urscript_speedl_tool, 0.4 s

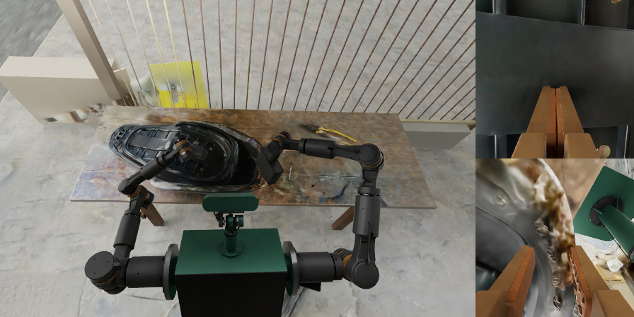R 134 1052 549, -22 97 -14, 37 -5 -93, 21. L -183 1085 695, 10 94 33, 96 0 -27, 0. Camera 1196, 2 85 53, 100 -2 0

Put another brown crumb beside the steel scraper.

speedl(in_tool([-0.143, 0.011, 0.004, -0.05, -0.13, 0.05]), a=5) # right
rq_move(177) # right
speedl(in_tool([0.000, 0.000, 0.000, 0.00, 0.00, 0.00]), a=5) # left
rq_move(255) # left
